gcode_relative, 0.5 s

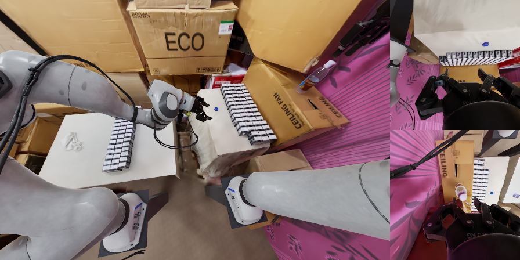R 452 -662 693, 1 -5 -100, -2 100 -5, 56. L 430 -174 384, -5 -83 -55, 100 -6 0, 87. Camera 72 2 904, 43 -12 -89, -13 -99 7

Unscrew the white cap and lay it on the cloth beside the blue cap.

T1 G91 G1 X0.0 Y0.0 Z0.0 A0.0 B0.0 C0.0 S55.9
T2 G91 G1 X0.0 Y-5.1 Z-0.3 A0.0 B0.0 C0.0 S87.4
